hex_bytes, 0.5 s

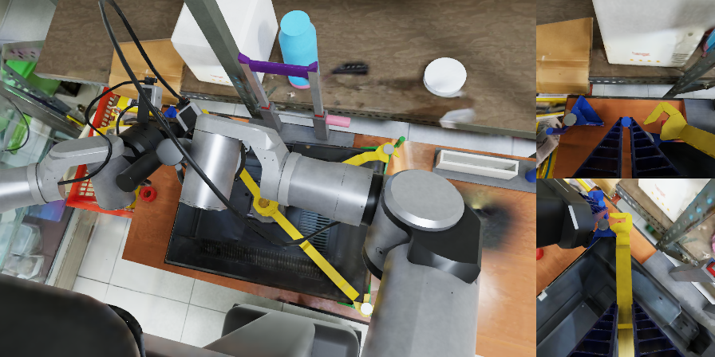R -229 697 251, -28 87 40, 81 -1 58, 18. L -353 744 360, 14 70 70, 98 0 -19, 11. Camera 854, -19 95 25, 98 20 0

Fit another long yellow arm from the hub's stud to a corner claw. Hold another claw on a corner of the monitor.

7A47FE8857FB82F802FFF7FC800801800800800FFF
